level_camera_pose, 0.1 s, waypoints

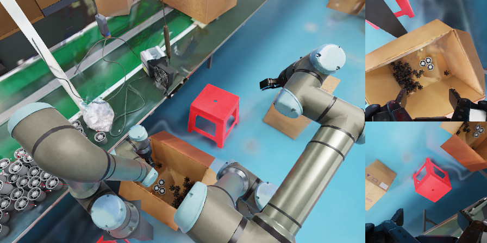R 356 629 559, -1 88 48, -100 3 -7, 88. L -200 1094 439, 0 100 -1, -57 0 82, 72. Camera 1779, -1 84 54, 100 1 0
R589657390499588548400503493088 L450774360500600499443500582072

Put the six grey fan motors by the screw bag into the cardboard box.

L441755363500600500430500571072
